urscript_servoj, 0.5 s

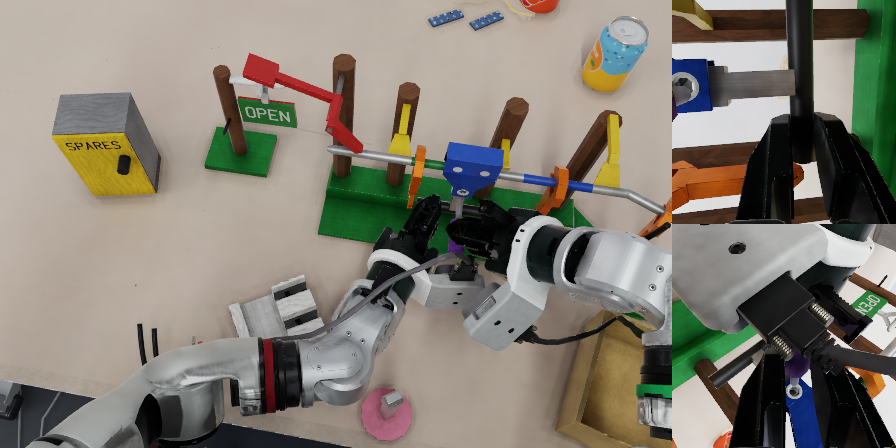R joints -67 -61 34 31 -40 -72 32, 355 -121 141, 38 63 -68, -5 74 67, 14. L joints -62 -4 -67 29 33 54 5, 410 -93 90, 95 -28 -12, -13 0 -99, 12. Camera 75 -59 662, 45 10 -89, 22 -97 0
servoj([-1.1745, -1.0629, 0.5982, 0.5478, -0.7033, -1.2487, 0.5635]) # right
rq_move(212) # right
servoj([-1.0761, -0.0613, -1.1681, 0.5124, 0.5798, 0.9386, 0.0875]) # left
rq_move(219) # left

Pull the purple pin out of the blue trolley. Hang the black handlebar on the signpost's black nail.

servoj([-1.1637, -1.1906, 0.6659, 0.4384, -0.7913, -1.2436, 0.5634]) # right
rq_move(255) # right
servoj([-1.0202, 0.0828, -1.2494, 0.1793, 0.5945, 1.0391, -0.0826]) # left
rq_move(255) # left
